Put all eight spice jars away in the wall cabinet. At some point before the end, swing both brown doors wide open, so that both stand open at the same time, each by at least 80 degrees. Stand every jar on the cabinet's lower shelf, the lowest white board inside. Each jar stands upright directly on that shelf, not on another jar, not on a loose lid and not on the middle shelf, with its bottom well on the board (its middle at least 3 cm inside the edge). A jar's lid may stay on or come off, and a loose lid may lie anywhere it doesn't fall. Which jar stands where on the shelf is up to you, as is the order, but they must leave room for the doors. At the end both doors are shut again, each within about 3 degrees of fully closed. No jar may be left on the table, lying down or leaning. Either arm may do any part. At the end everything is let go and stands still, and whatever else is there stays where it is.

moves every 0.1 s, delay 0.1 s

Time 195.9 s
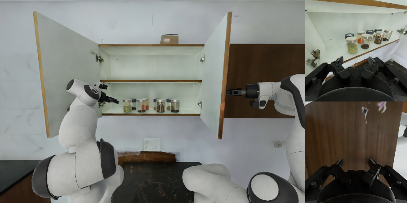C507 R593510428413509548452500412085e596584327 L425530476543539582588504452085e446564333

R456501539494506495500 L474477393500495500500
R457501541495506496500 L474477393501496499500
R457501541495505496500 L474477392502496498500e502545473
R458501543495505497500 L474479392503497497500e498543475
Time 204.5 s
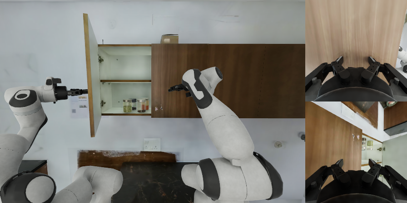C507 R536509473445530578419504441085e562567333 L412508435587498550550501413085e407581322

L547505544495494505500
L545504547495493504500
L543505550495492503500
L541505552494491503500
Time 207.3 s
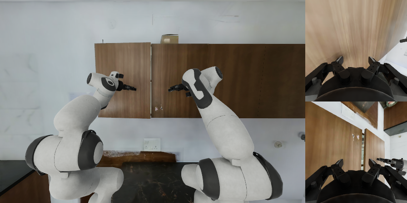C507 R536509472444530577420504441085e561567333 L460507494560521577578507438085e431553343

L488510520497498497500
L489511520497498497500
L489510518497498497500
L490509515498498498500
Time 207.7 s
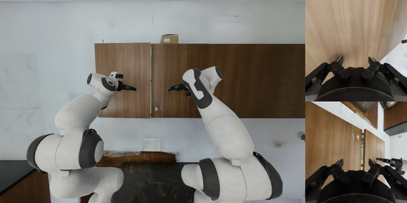C507 R536509473444530577420504441085e561567333 L459508496559521578579505439085e432552344

L493505509
L498501502
L500499498
L500498496
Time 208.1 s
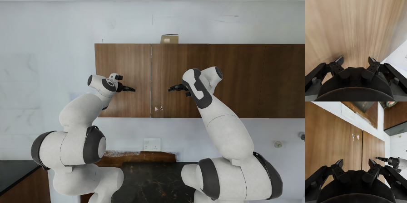C507 R536509473444530577420504441085e562567333 L457510499559521578580502440085e433550346

L500498496
L500498489
L500498481
L501499461
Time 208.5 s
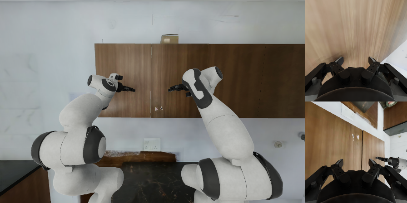C507 R536509472444530577420504441085e562567333 L457509499558521579580504440085e433552344

L501500443
L502504427
L502509418
L500514428497500500500
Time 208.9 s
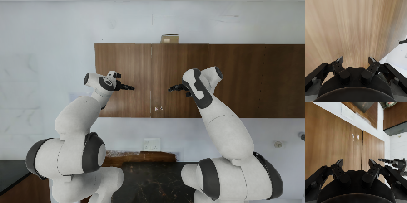C507 R536509472444530577420504441085e562567333 L458505486560518578579506439085e435557338

L499517441496499500500
L497519463495499500500
L497519480494499500500
L497518491494499501500
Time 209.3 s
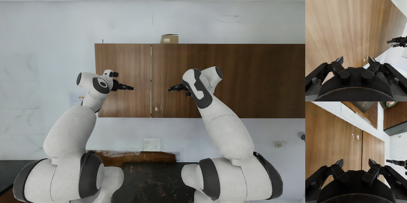C507 R536509472444530577420504441085e562567333 L458505472560516578578506438085e437565329

L497517495494498501500
L497515495494498501500
L497514494495499501500
L498511494496499501500
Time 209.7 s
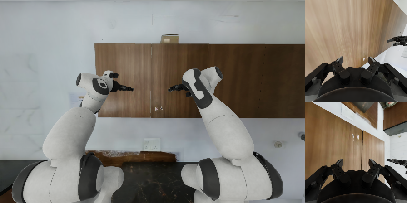C507 R536509472444530577420504441085e562567333 L457508473559520578579505439085e437566329

L499507493
L500504493
L501502495
L501501497
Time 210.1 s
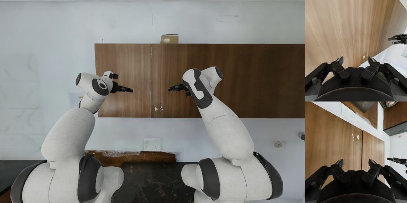C507 R536509472444530577420504441085e562567333 L457510471558521578580504440085e437567328

hold
hold
L501499502
L501498502
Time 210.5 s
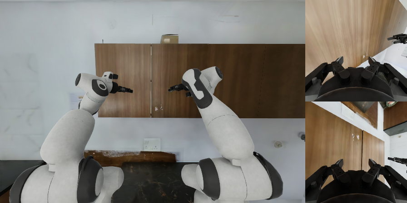C507 R536509472444530577420504441085e562567333 L457510471559521578579504439085e437568327

L501498501
L501498502
L500498502
L500498502
L500498502
L500498502
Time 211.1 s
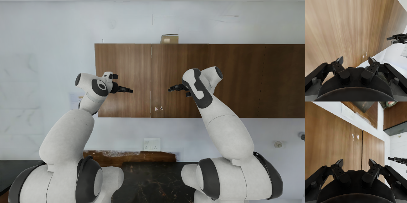C507 R536509473444530577420504441085e562567333 L457510470559521578579504439085e436568327

L500498502
L500498502
L500498502
L500498502
L500498502
L500498502
L500498502
L500499502
L500499502
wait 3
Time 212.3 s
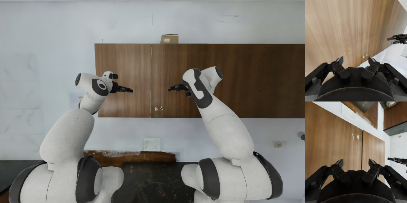C507 R536509473444530577420504441085e562567333 L457510471559521578579504439085e436567328

hold
hold
hold
hold
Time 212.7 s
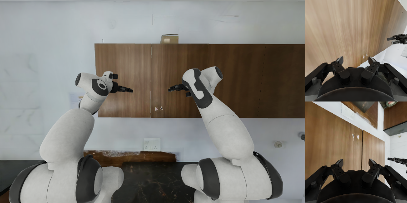C507 R536509473444530577420504441085e562567333 L457510471559521578579504439085e436567328

done
